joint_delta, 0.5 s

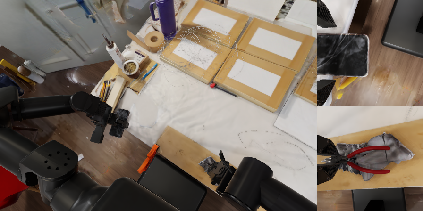R joints -85 -50 96 -136 93 -76 13, 259 -128 74, 2 17 -98, -99 11 0, 14. L joints -51 100 -90 -123 -48 -30 -44, 183 400 0, 0 0 -100, -33 95 0, 94. Camera 216 -26 915, 18 30 -94, 55 -82 -16

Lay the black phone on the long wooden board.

R479504542503511529497486 L500500500500500500499442
